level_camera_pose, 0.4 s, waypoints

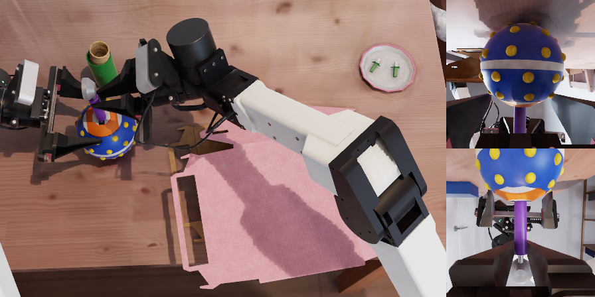R -190 726 386, -96 27 -7, 8 0 -100, 16. L -208 791 386, 95 32 1, -2 3 100, 79. Camera 885, 0 92 39, 100 0 0
R453682347404527493508500400016 L448698346595532501498503600079

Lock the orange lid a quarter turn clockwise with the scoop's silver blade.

R452681346407528525475501403000 L447701346593536503496502600078
